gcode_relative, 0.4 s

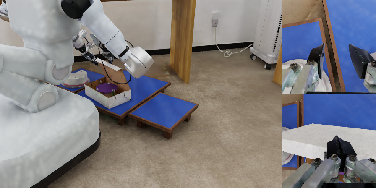R 403 -11 323, 50 24 -83, -5 -95 -31, 0. L 496 213 241, 57 -12 -81, -20 -98 0, 40. Camera -823 -1100 959, 73 51 -46, 58 -82 0

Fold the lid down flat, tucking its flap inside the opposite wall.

T1 G91 G1 X-30.4 Y6.0 Z-24.1 A1.0 B5.1 C0.1 S0.0
T2 G91 G1 X0.0 Y0.0 Z0.0 A0.0 B0.0 C0.0 S40.3
